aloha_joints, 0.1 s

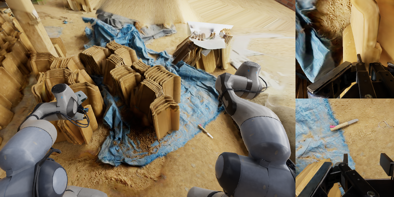R joints -21 -5 4 -107 1 101 -128, 508 -463 382, -1 0 -100, -94 -34 1, 60. L joints -6 -15 24 -133 10 132 8, 492 483 294, 20 9 -97, -9 99 8, 9. Camera -52 -12 1113, 66 4 -75, 4 -100 -1
[-0.097, -0.264, 0.417, -2.329, 0.174, 2.312, 0.140, 0.10, -0.368, -0.089, 0.067, -1.862, 0.015, 1.764, -2.226, 0.68]

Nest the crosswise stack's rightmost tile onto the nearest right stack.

[-0.096, -0.269, 0.417, -2.329, 0.177, 2.307, 0.137, 0.00, -0.368, -0.089, 0.067, -1.862, 0.015, 1.764, -2.226, 0.69]
